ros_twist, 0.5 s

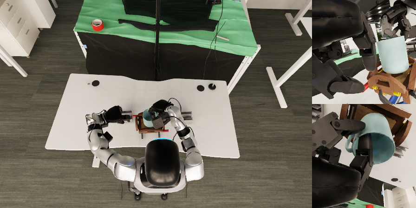R 292 13 219, -20 16 -97, 59 81 1, 3, tips 5 79 127, 4 90 122, -44 44 62. L 294 180 188, 30 -44 -85, -6 88 -48, 24, tips 17 -65 130, 16 -94 132, -33 -36 59. Camera -133 37 1129, 50 -3 -87, -1 -100 2

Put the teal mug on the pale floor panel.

right_twist: {linear: {x: -0.001, y: 0.000, z: -0.018}, angular: {x: 0.00, y: 0.00, z: 0.00}}
right_gripper: {position: 0.000}
right_thumb: {thumb_x: 0.000, thumb_y: 0.000, thumb_z: 0.000}
right_index: {index_x: 0.000, index_y: 0.000, index_z: 0.000}
right_middle: {middle_x: 0.000, middle_y: 0.000, middle_z: 0.000}
left_twist: {linear: {x: 0.000, y: 0.000, z: 0.000}, angular: {x: 0.00, y: 0.00, z: 0.00}}
left_gripper: {position: 0.031}
left_thumb: {thumb_x: 0.000, thumb_y: 0.000, thumb_z: 0.000}
left_index: {index_x: 0.000, index_y: 0.000, index_z: 0.000}
left_middle: {middle_x: 0.000, middle_y: 0.000, middle_z: 0.000}
